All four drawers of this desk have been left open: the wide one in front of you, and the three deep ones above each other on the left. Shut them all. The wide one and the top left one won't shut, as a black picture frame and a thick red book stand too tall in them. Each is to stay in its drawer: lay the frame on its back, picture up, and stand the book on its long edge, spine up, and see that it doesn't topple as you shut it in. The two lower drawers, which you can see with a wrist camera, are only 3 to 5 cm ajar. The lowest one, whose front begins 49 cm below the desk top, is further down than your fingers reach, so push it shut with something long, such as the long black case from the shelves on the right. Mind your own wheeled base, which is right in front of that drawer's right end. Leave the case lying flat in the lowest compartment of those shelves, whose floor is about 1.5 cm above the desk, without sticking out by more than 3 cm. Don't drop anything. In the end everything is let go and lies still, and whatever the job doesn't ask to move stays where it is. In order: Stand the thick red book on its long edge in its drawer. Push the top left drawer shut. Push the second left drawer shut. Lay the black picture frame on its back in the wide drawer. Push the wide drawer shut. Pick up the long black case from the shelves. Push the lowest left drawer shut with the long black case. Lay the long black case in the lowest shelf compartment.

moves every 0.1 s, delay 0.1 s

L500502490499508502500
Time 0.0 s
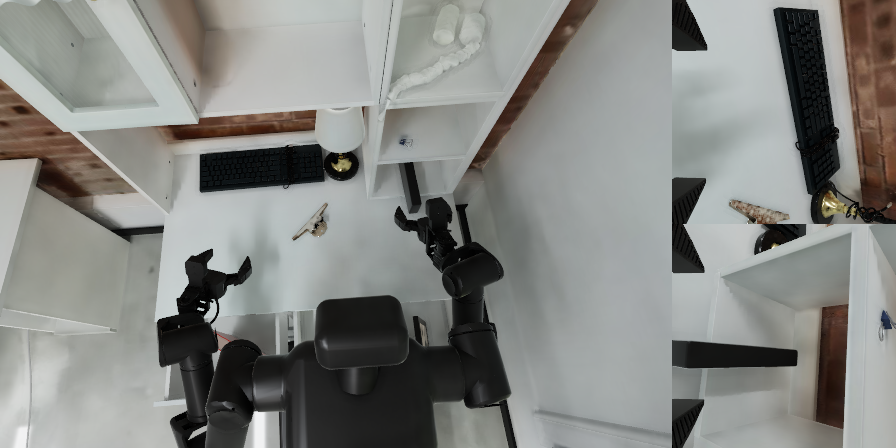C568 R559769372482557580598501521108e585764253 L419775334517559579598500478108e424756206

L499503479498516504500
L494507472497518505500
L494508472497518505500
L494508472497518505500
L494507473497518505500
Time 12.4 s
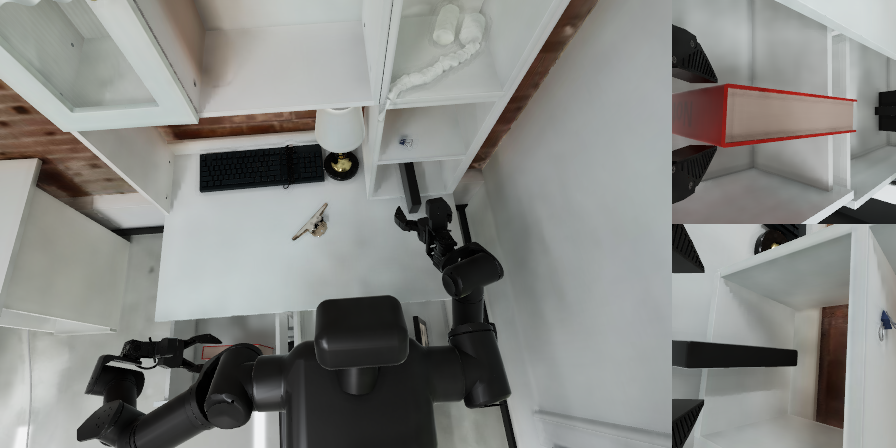C568 R559769372482557580598501521108e585764253 L405818261575566502504499400060e388730218

L499505501
L500503501501500499463
L500501500501500499463
L501500501500500500470
L501500500500500500487
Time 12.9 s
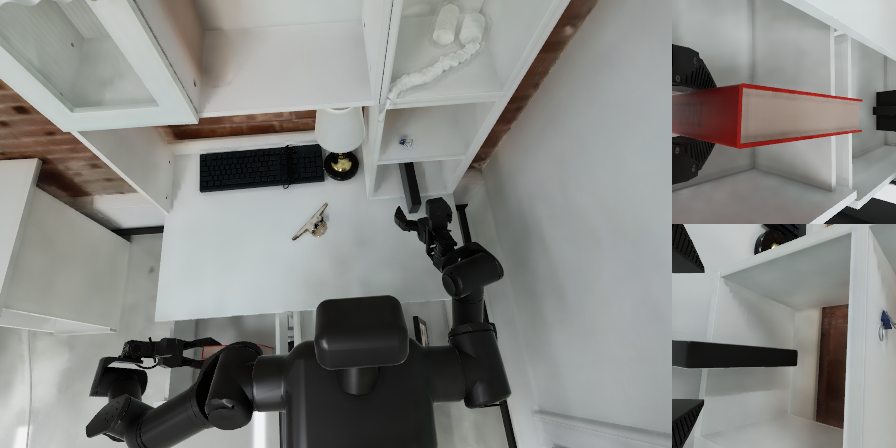C568 R559769372482557580598501521108e585764253 L404820261577564503504500400037e390734221

L501500499500500500486
L500500499500500500486
hold
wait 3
L495489499500499507490
L490477499500498515490
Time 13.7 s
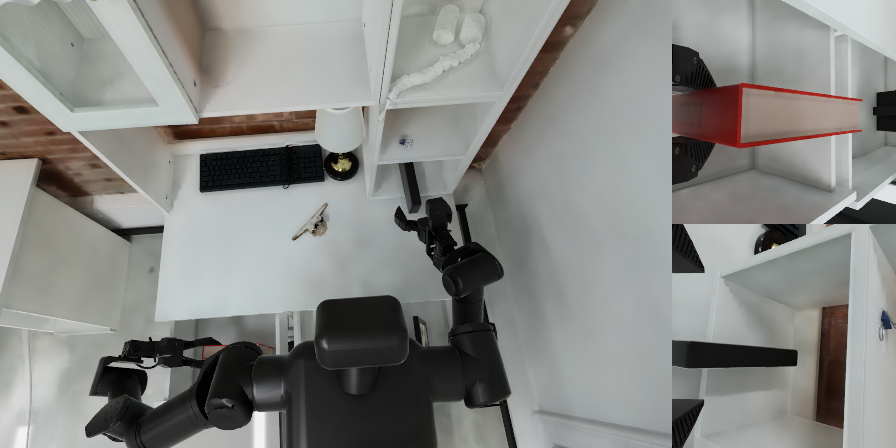C568 R559769372482557580598501521108e585764253 L404820262575566503505500400037e389732219

L490471497499499519490
L496472496499500519490
L501473498500500519490
L505476503501500519490
L508480504501500518490
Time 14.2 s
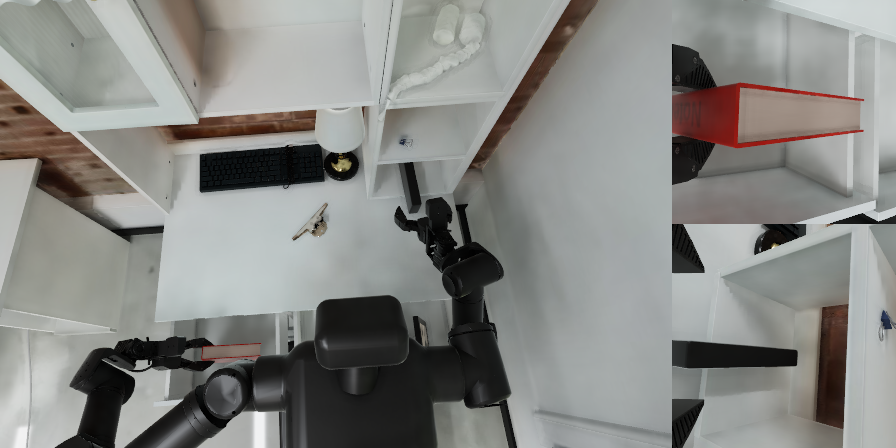C568 R559769372482557580598501521108e585764253 L400809260550587503507499400037e388708201

L509482505501501518490
L509485504500501518490
L511486504500500518490
L512489503500500518490
L512490502500501518490
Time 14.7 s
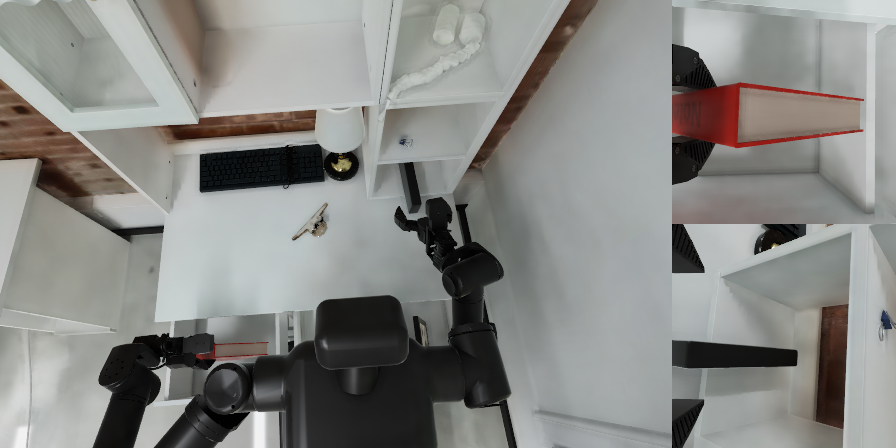C568 R559769372482557580598501521108e585764253 L402803261517599503508501400037e396700188

L514495501500501517490
L515500500500500517490
L517505500499500516490
L519509500498500516490
L519514499498500516490
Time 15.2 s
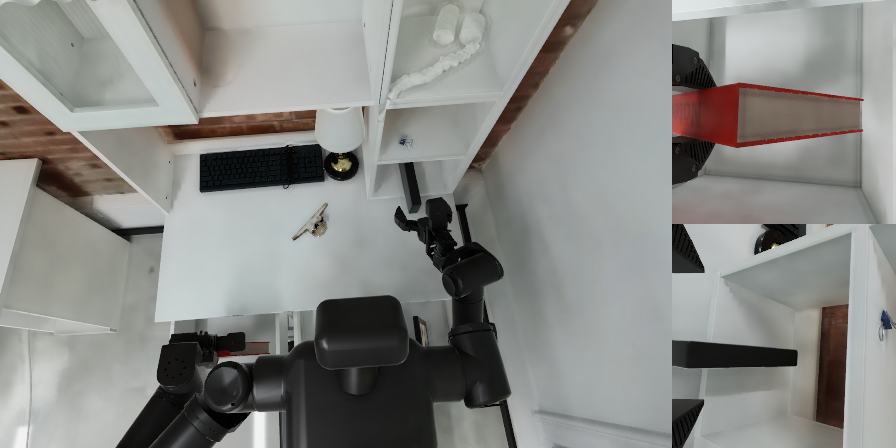C568 R559769372482557580598501521108e585764253 L405802262481598502507503400037e395701190

L518517498499500515490e473548555
L516524496498500515490e500567533
L512529497498499518490e531579503
L511531501499500518490e549577486
L513530502499500514490e553561482
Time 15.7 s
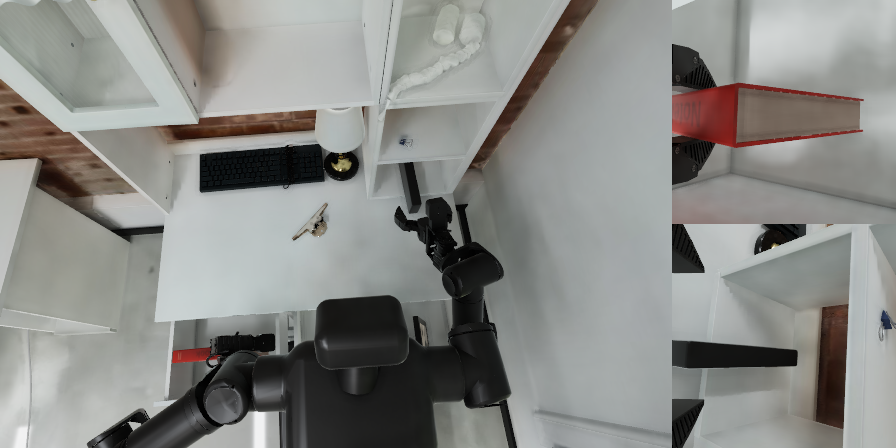C568 R559769372482557580598501521108e585764253 L409810262452588500507504400037e392724204

L508523502499499510490
L503513502500499507490
L502510501500500505490e529515488
L502509501500500504490e532513484
L501508499499499504490
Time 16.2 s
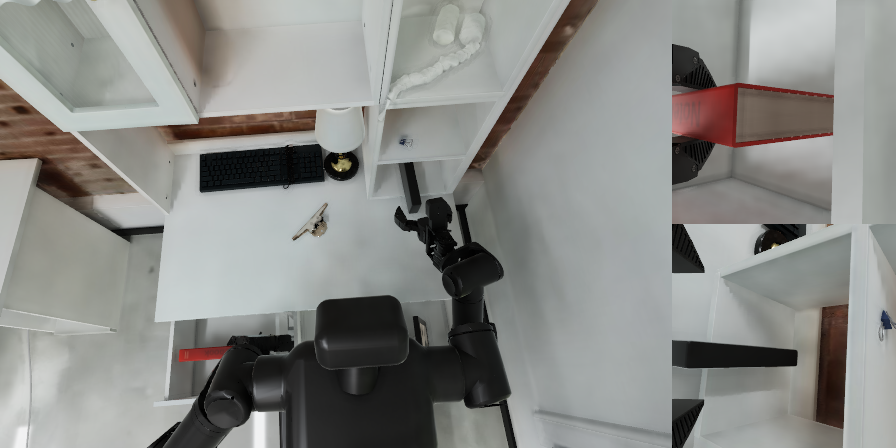C568 R559769372482557580598501521108e585764253 L412819262440580500506504400037e410742198

L500507500500499504490
L501506501e524507491
L502506501e527505487
L501505499
L501505499
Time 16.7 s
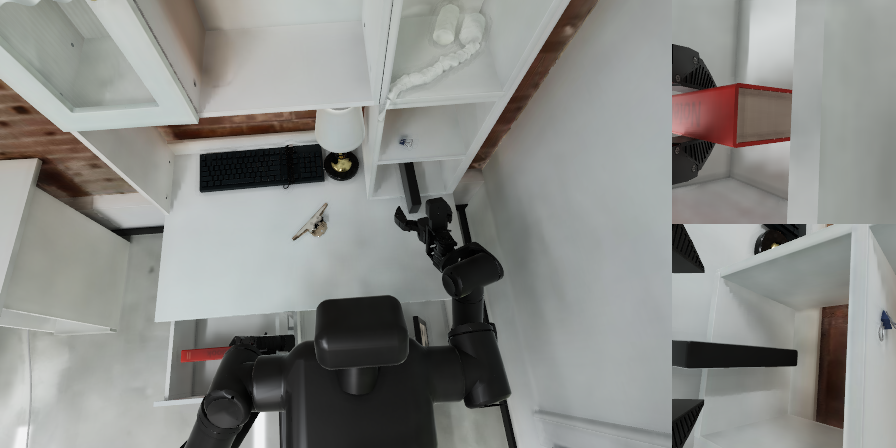C568 R559769372482557580598501521108e585764253 L413822262436577499507505400037e422745193

L501504499e514502495
L501502500e512502495
hold
hold
hold
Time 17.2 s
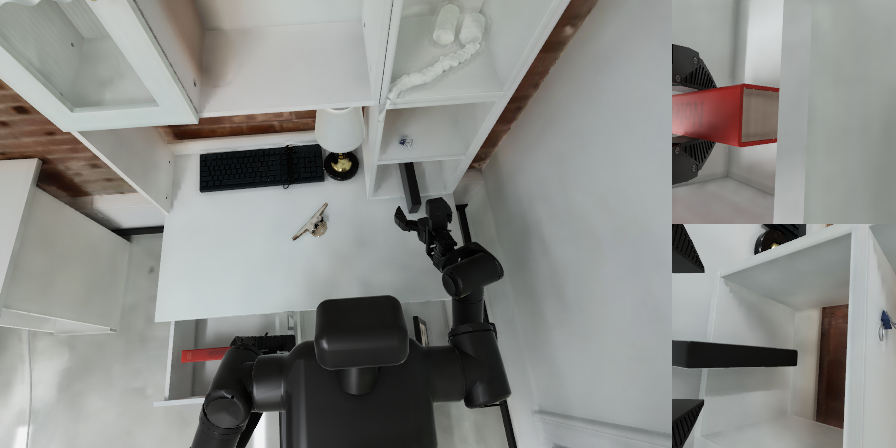C568 R559769372482557580598501521108e585764253 L413823262436577499507505400037e426746191

L500501500500500501522
L500501500500500501522
L501501500500500500519
L501500500500501500508
hold
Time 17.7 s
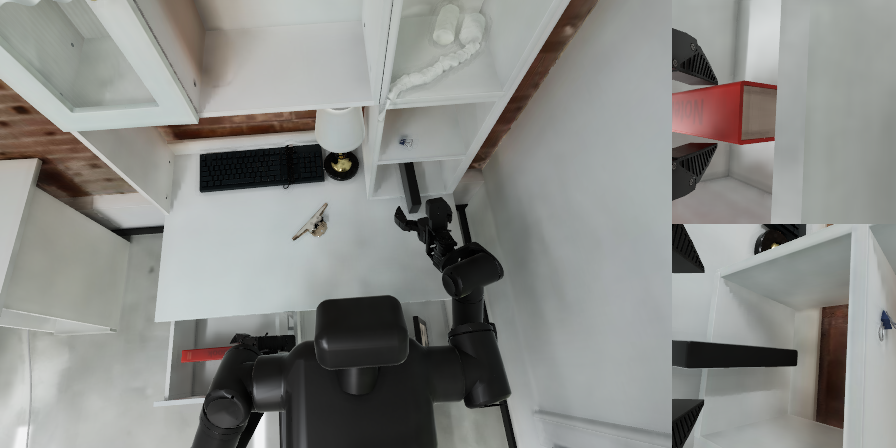C568 R559769372482557580598501521108e585764253 L413823262436577499507505400057e426745191

hold
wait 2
L501484500500500492500
L501468500501501484500
L495462502504502482505
L493468499505502482505e466447483
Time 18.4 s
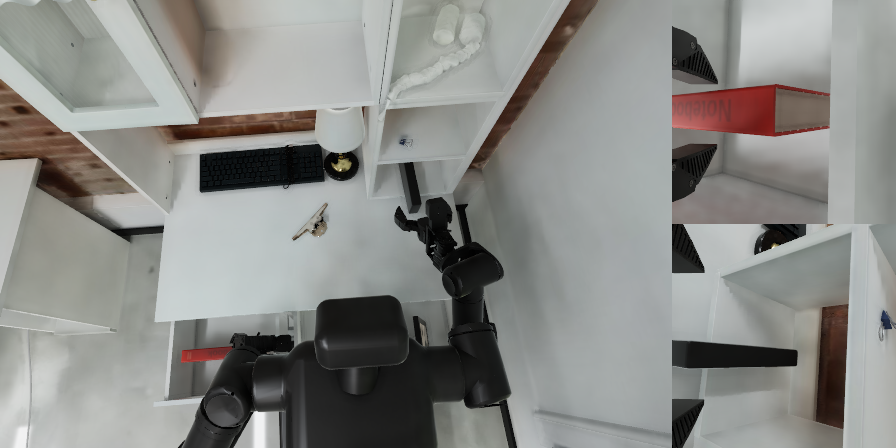C568 R559769372482557580598501521108e585764253 L414817262449586500507504400058e417737189

L490473496505501483505e471439484
L488476495505501483500
L486476495505502484500
L484476495504502485500
L482476495504501485500
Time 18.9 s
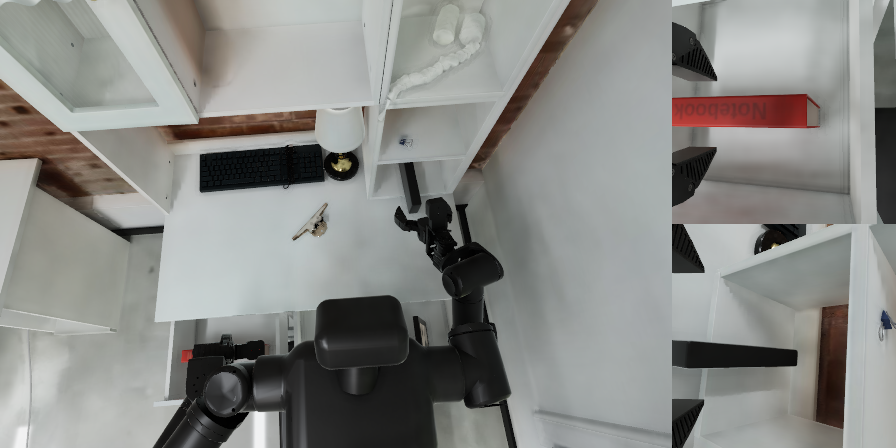C568 R559769372482557580598501521108e585764253 L413806260483598509506510401063e404707182

L480477496505501486500
L481486497503500494500
L486495498
L497500500
hold
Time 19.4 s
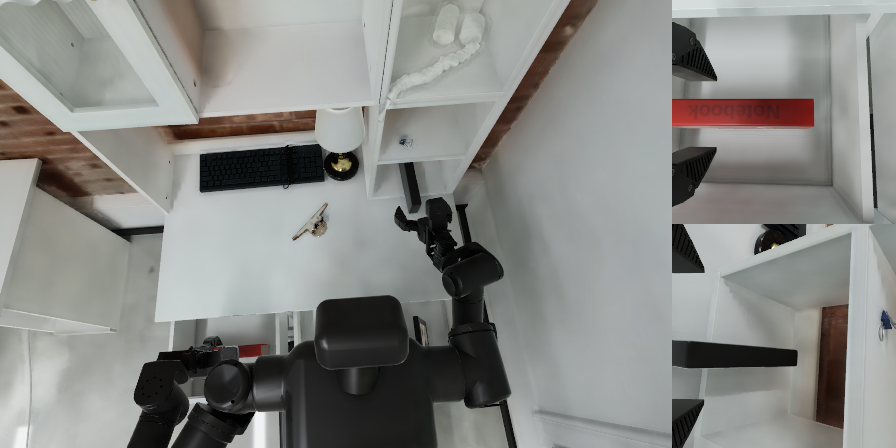C568 R559769372482557580598501521108e585764253 L409799259499599514507514401063e410692177

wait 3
L496499486505502496491
L494498473510504492491
L486499460510503491481
L486499461510503491485
L486499460510503491479
L488499461510503491485
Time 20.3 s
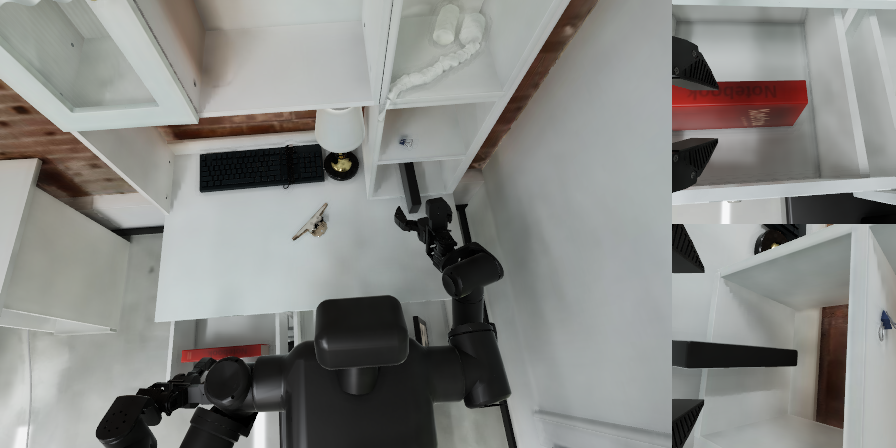C568 R559769372482557580598501521108e585764253 L407798246516593532503532405044e418683174

L488499461510503491479
L488499462510503491485e489508504
L489500464511503491480e487517504
L490501465511503490486
L491505472510502492487
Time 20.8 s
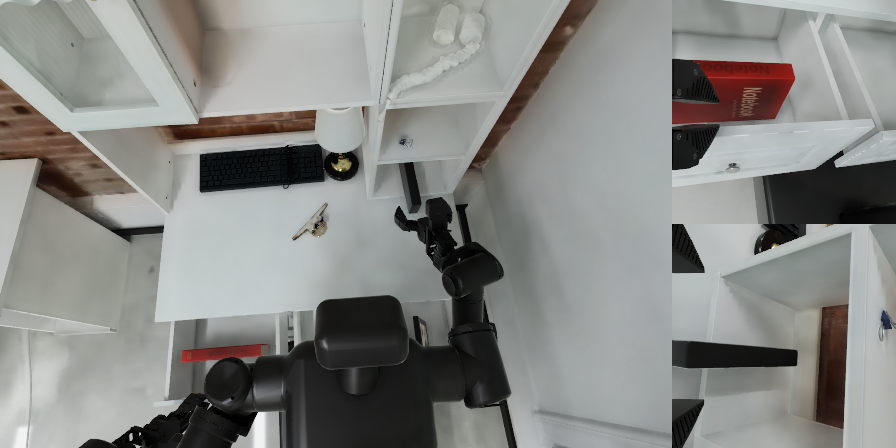C568 R559769372482557580598501521108e585764253 L403797227535581548502550413017e415687175

L490510479509501494493
L492518490508500497490
L493524498508499499494e489518508
L498530502507498500500e489513508
L502535499504499501500
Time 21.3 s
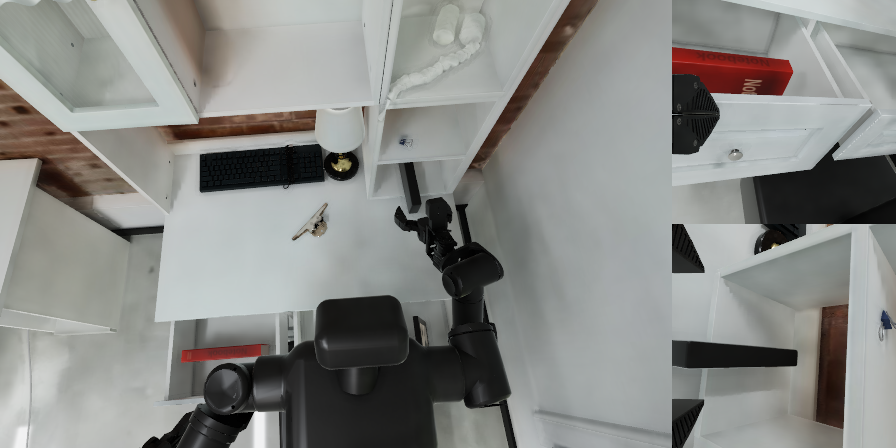C568 R559769372482557580598501521108e585764253 L399805220541570559505563422000e411701177

L502534502504498502500
L500531507504498502500
L500520510
L500509513
L498503515
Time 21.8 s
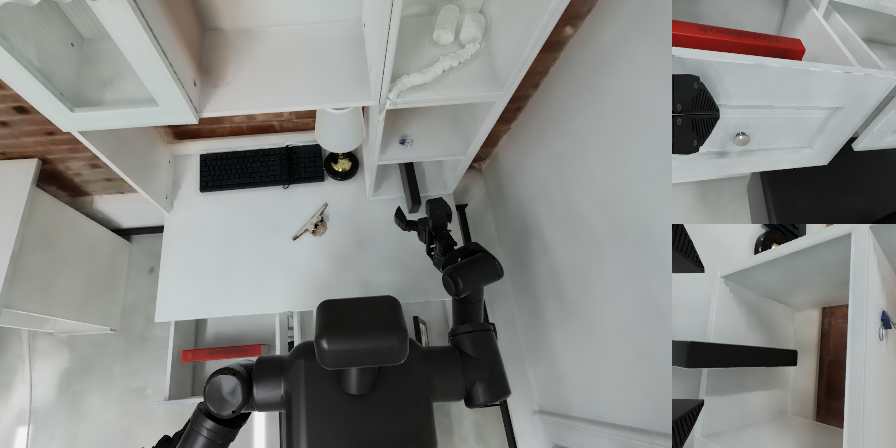C568 R559769372482557580598501521108e585764253 L400818221538568563505566425000e410710179

L499502516
L498500522
L498499527
L496498538503500500500
L496497542503501500500e490504508
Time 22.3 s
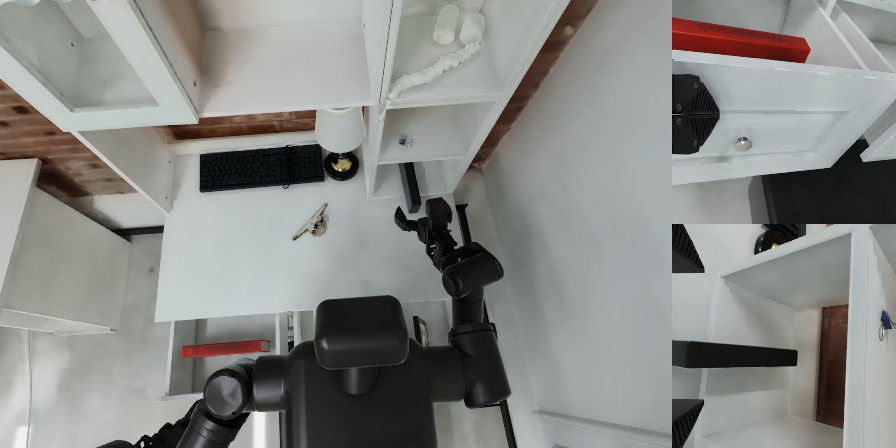C568 R559769372482557580598501521108e585764253 L399819229538569562506565424000e409713181

L496497543e489503509
L497498542
L497499540
L497499540
L497499541
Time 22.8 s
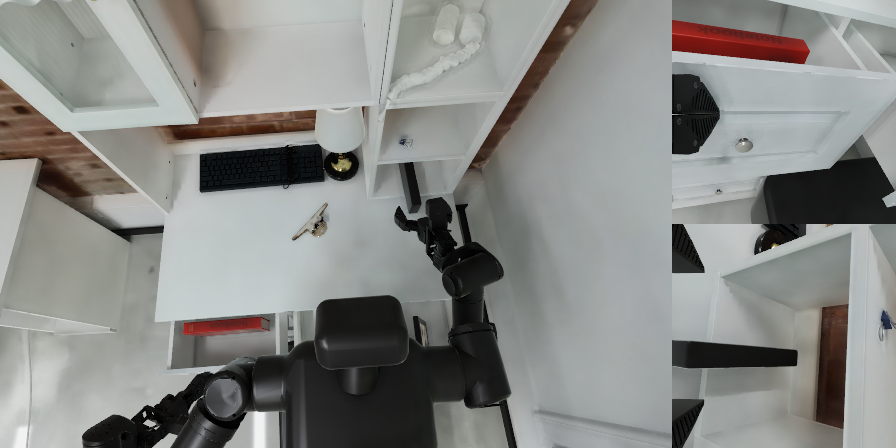C568 R559769372482557580598501521108e585764253 L398819248539568562505566425000e404715185

L497498541
L497498541
L497498541
L497498542
L497498542
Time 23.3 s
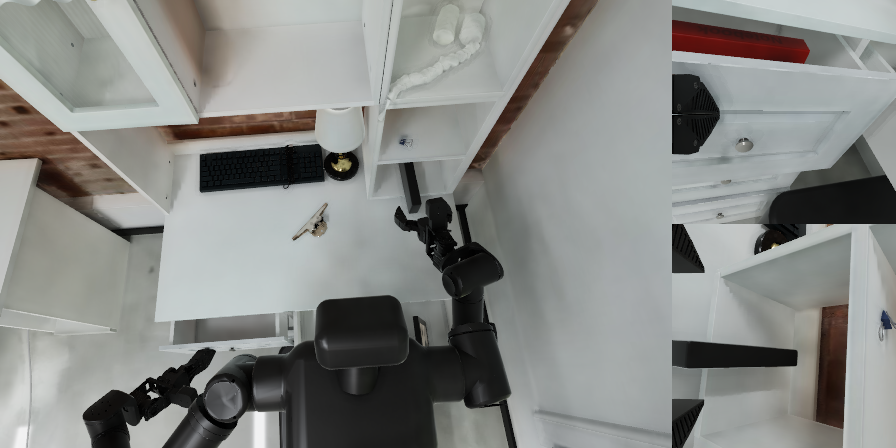C568 R559769372482557580598501521108e585764253 L396819266539568562505566425000e399718191

L498498538
L498498533
L499498527
L499498517
L500498514
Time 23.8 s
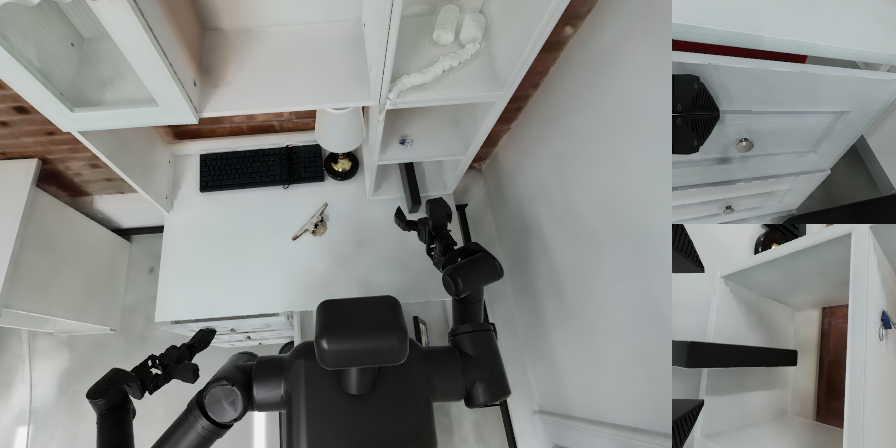C568 R559769372482557580598501521108e585764253 L395819280539568562505566425000e395721197

L499499513
L499498515
L499498514
L499498512
L499498511
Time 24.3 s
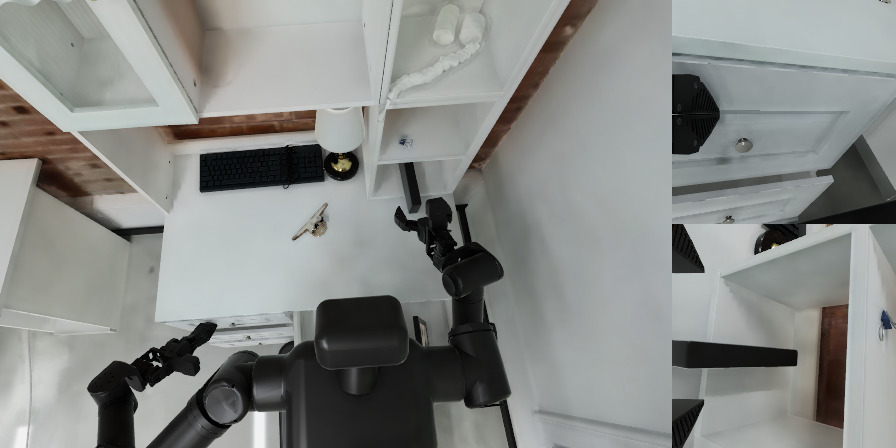C568 R559769372482557580598501521108e585764253 L395819285539568562504566425000e394722199

L499498511
L499498511
L499498509
L498497507
L498497507
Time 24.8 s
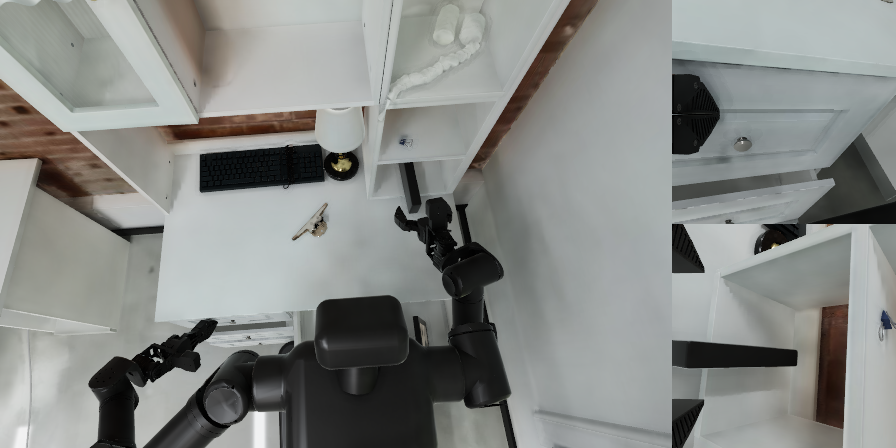C568 R559769372482557580598501521108e585764253 L396820287539568562504566425000e393723201

L498497507
L498496507
L498496507
L498496507
L498496507
L498496507
L499507496
L500517486
L501524477
L503528472
L502529475499499500500
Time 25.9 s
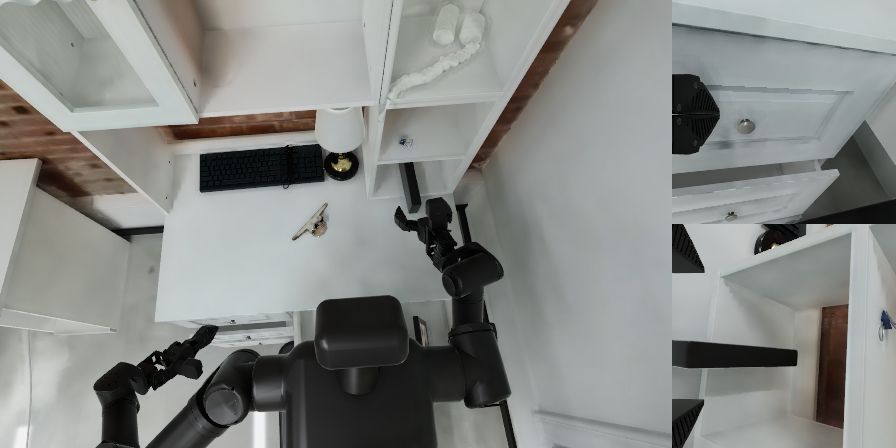C568 R559769372482557580598501521108e585764253 L395826282538567564504567426000e394725201

L502530479
L503531483498498501500
L503533487498498502500
L502535491498497502500
L501537494497497502500
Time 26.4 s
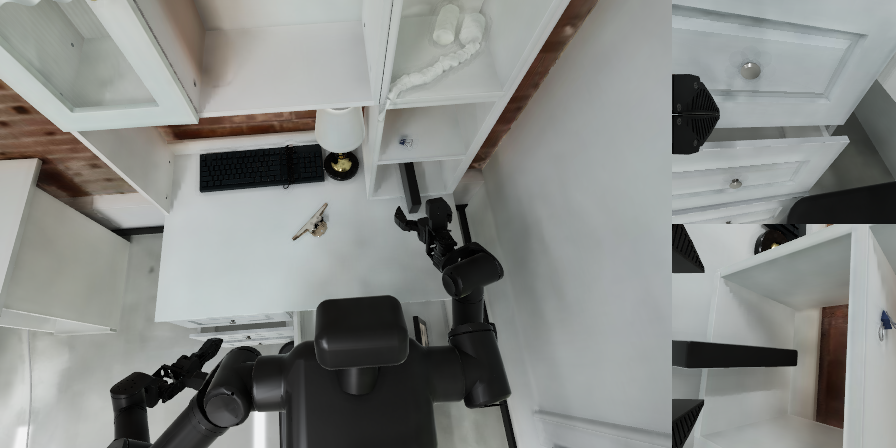C568 R559769372482557580598501521108e585764253 L396841273535569563504566425000e398732203

L502537496497497503500
L502538497498497503500
L502538498498497502500
L501538498497497503500
L501536499497497503500
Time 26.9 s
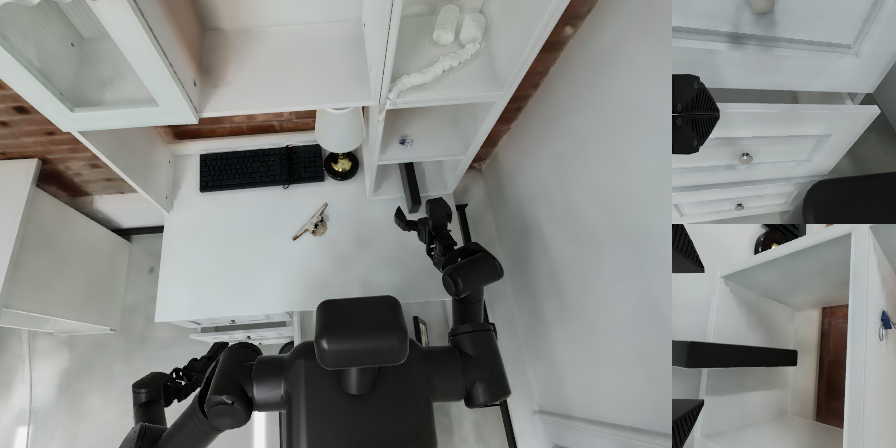C568 R559769372482557580598501521108e585764253 L395859272528573563505564423000e401742210

L502535500498497502500
L501529507498498502500
L501524513498498502500
L500515520
L500509522
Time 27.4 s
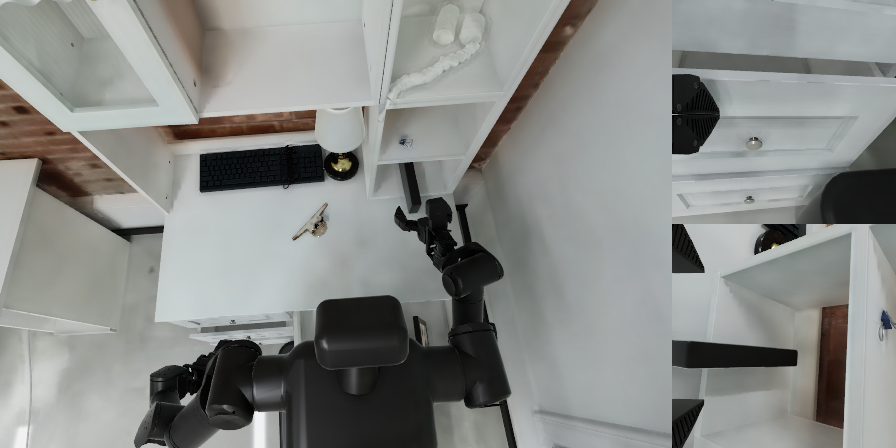C568 R559769372482557580598501521108e585764253 L395873276522576562505562422000e405751220

L500505519
L500502518
L500500517
L500500514
L501500511
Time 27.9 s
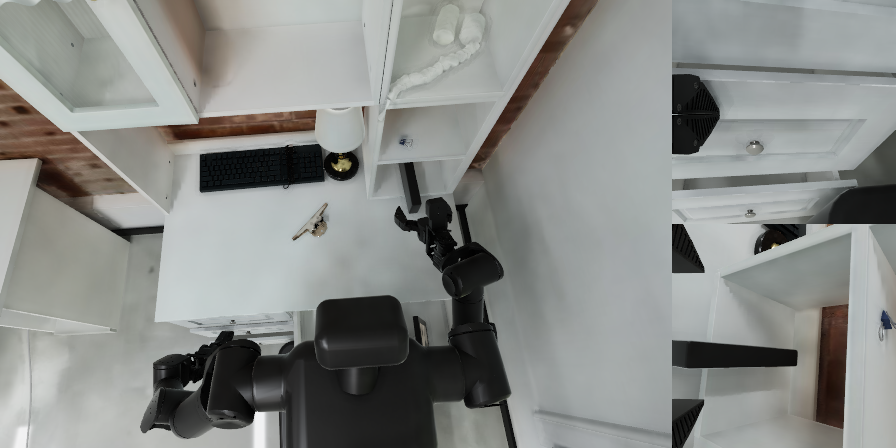C568 R559769372482557580598501521108e585764253 L394875283522576561505561421000e405754228

L501500509
L501500509
L501500509
L501500509
L501500507
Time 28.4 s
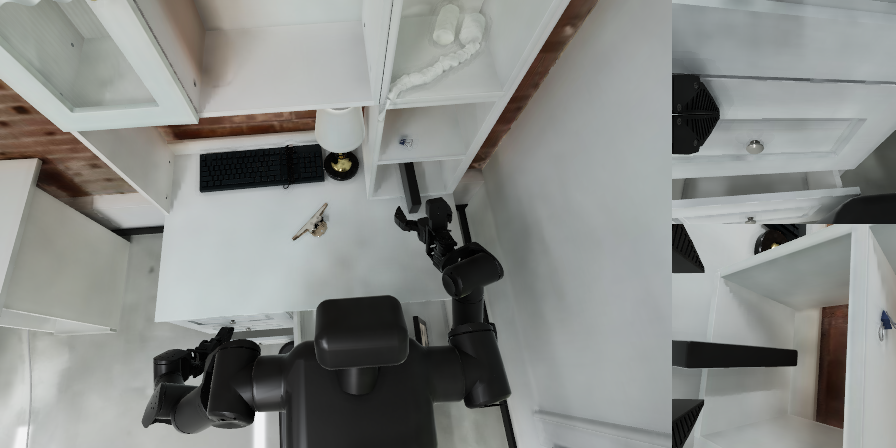C568 R559769372482557580598501521108e585764253 L394876287522577561505561421000e405754231

L501499507
L501498507
L501498507
L501498507
L501498507
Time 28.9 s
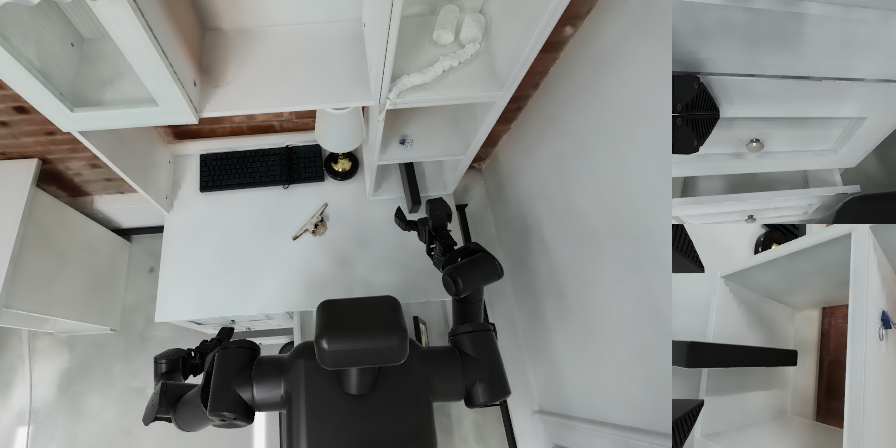C568 R559769372482557580598501521108e585764253 L394876287522577560505560420000e405754232

L501498507
L501497507
L501497507
L501497507
L501497507
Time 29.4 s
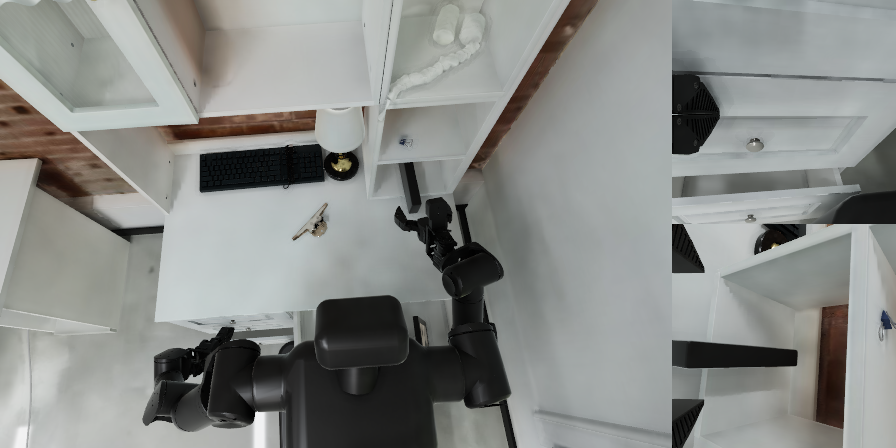C568 R559769372482557580598501521108e585764253 L394876287522577560505560420000e406753229

L501497507
L506480491
L511463476
L517453467500502499514
L521456465497504498507
L527453479496505497510
L531453486494507496505
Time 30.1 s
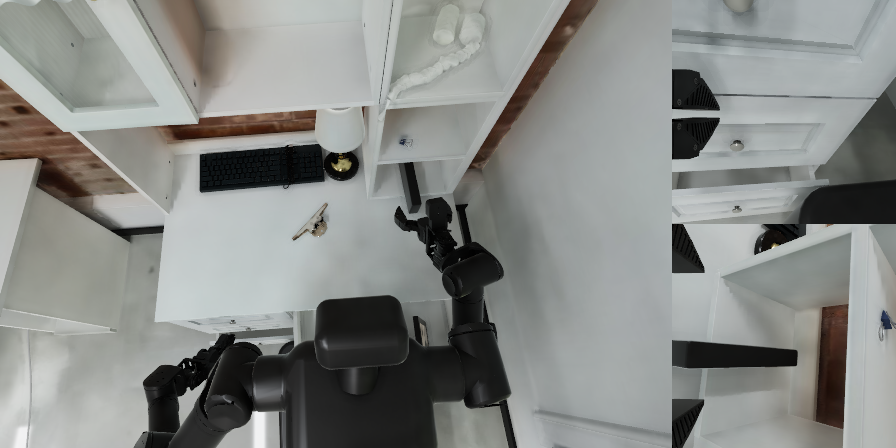C568 R559769372482557580598501521108e585764253 L401858277525577559505560420007e406743204

L534452492493508494512e494468474
L535452493493509494510e491469481
L536453492492509494516
L536453492492509494512
L535453494493509495516
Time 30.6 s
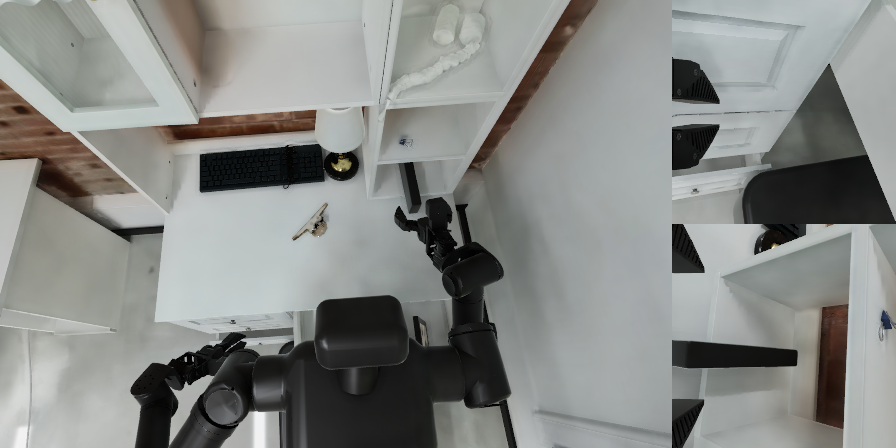C568 R559769372482557580598501521108e585764253 L418834274541580544500548412023e404728192

L535453495493509495511
L535453494493508494516
L534454495493509494512
L535459494494510496514
L535463496495510497509
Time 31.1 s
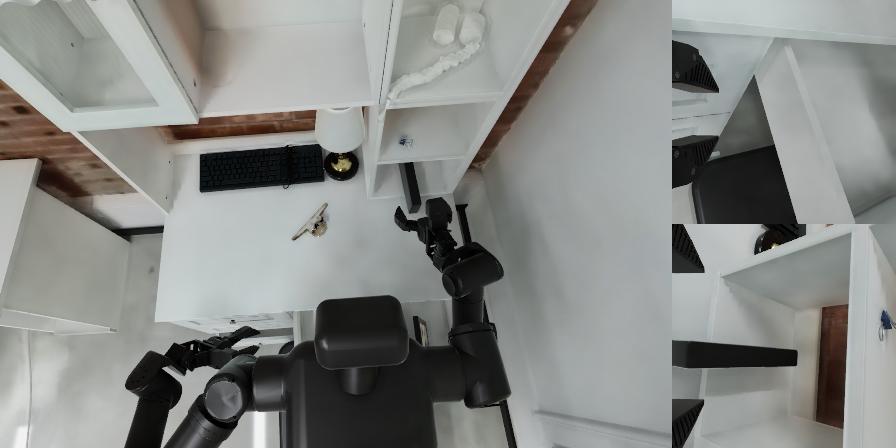C568 R559769372482557580598501521108e585764253 L436810272554580527492537408043e401718189

L536469496496510497510
L536474497497511498506
L536481497499512499506
L537486498500513500500
L537492499501514501500
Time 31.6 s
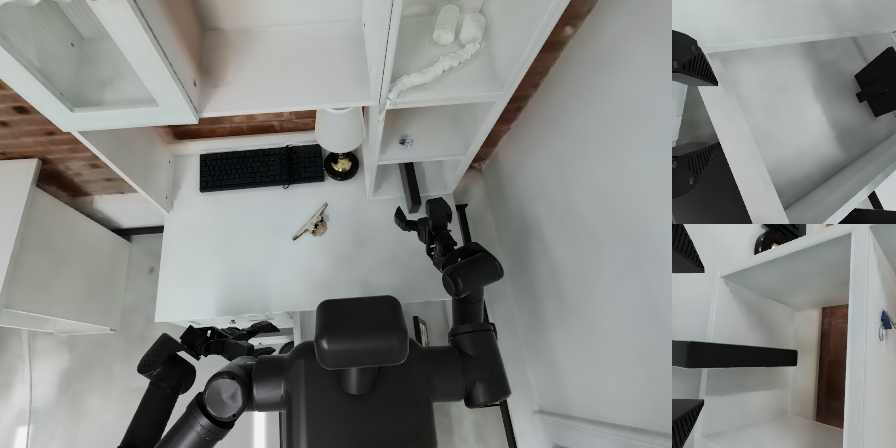C568 R559769372482557580598501521108e585764253 L453797271560579513476533409055e396715193

L538495500502515501500
L538496499503515501500
L537497499503514501500
L537497499502514501500
L537497499502515501500
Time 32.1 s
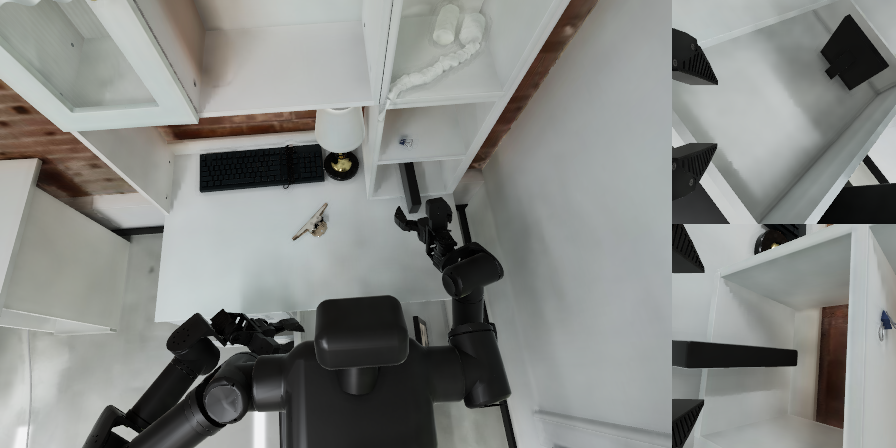C568 R559769372482557580598501521108e585764253 L471795271560580501454536419056e388720207

L538496499503515501500
L537496499503515501500
L537496499503515501500e511540537
L537497501503514501500e526554525
L540496502503514501500
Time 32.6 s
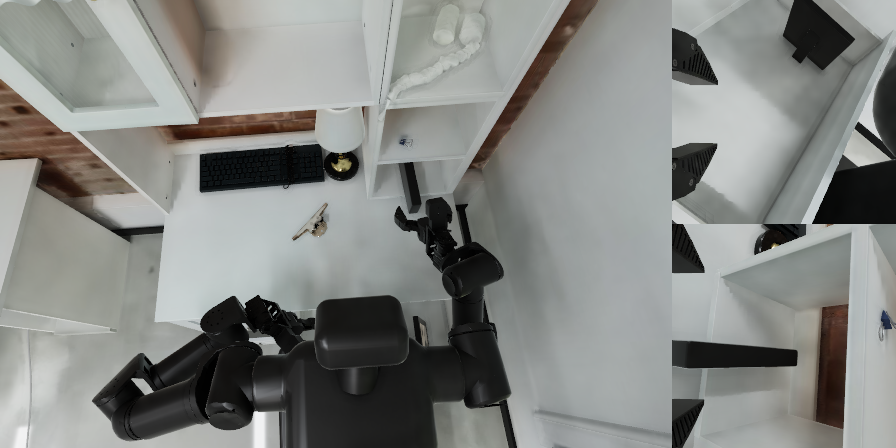C568 R559769372482557580598501521108e585764253 L488794271556583490434537435056e387732229

L539496503503514501500
L538496502503514501500
L537497501503514501500
L537497501503514501500
L536498501503514501500
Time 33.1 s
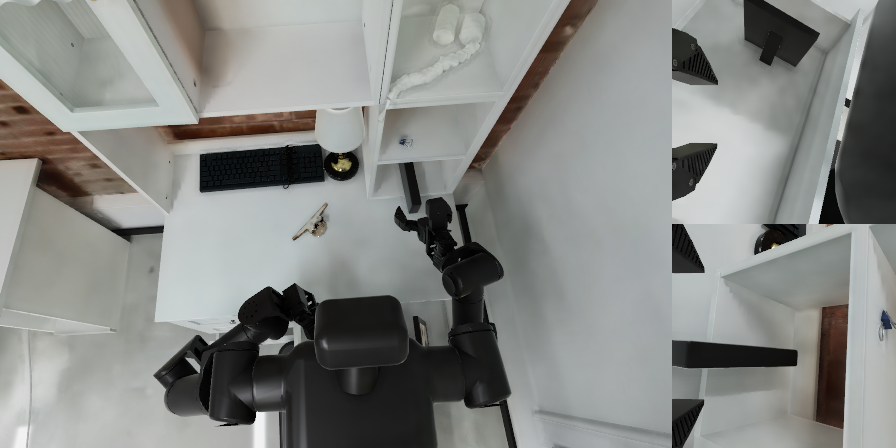C568 R559769372482557580598501521108e585764253 L507792272550585481419537454056e406755242

L536498501503515502500e533514546
L536499501502515502500e531507551
L534499502503515502500
L534500501503514503500
L535499501503513502500e536496544
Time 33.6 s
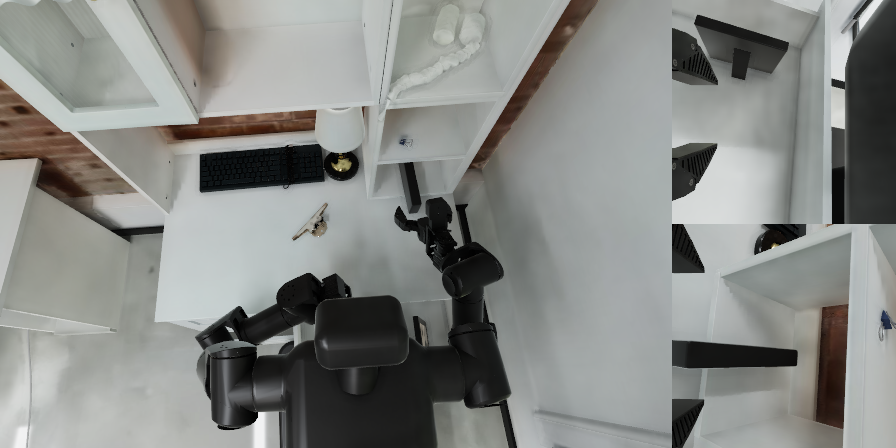C568 R559769372482557580598501521108e585764253 L525791272542587474410537477056e425762262

L535500501503513502500e533489547
L532502503503511503500
L534502502502509502500
L531504501501505501500e528488527
L526505501501503501500e519485527
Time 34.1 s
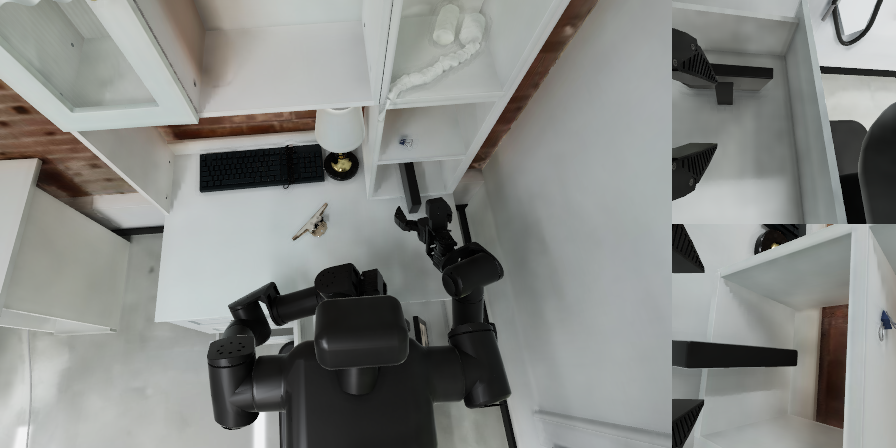C568 R559769372482557580598501521108e585764253 L543790273536588470407536495056e442759279

L518506502502502502500
L511504500
L509503500e505489515
L510503501e505486519
L509503502
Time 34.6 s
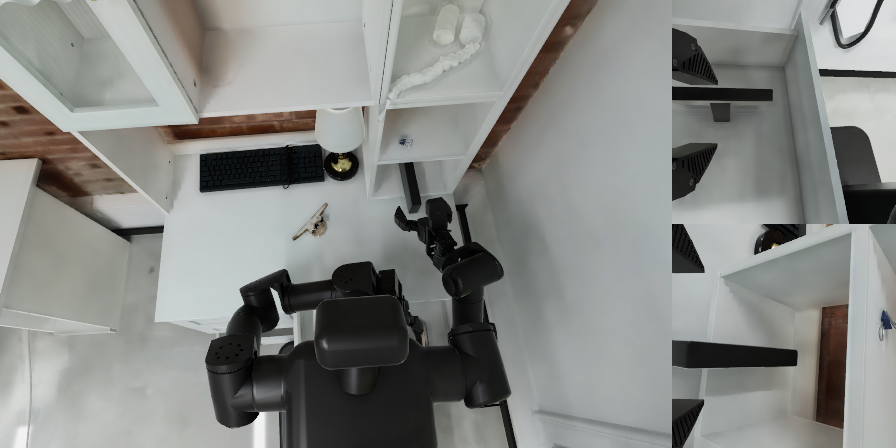C568 R559769372482557580598501521108e585764253 L551792273535589470407535497056e449754287

L507503500
L507502499
L507502500e504489512
L507502500e504488514
L505503502
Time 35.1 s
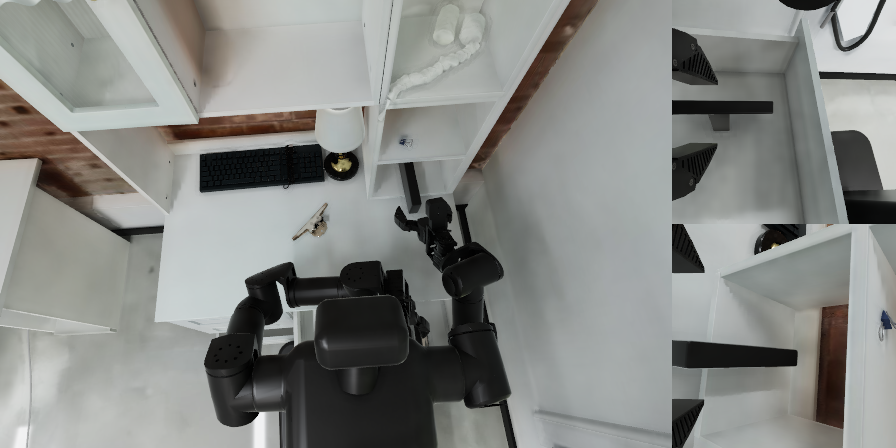C568 R559769372482557580598501521108e585764253 L555792273535589470407535497056e452751291

L504503499
L502502500
Le500496504
hold
hold
